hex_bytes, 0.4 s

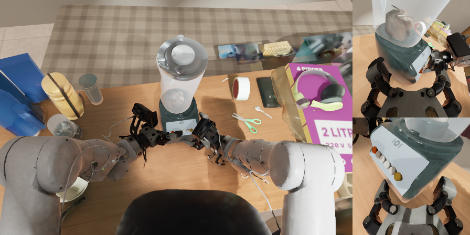R 82 839 388, -77 27 58, 55 -17 81, 120. L 8 780 373, 74 17 65, 65 -38 -65, 120. Camera 869, 3 89 45, 100 -4 0

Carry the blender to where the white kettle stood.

82579E83580080080000080384C82C7E18017FA000
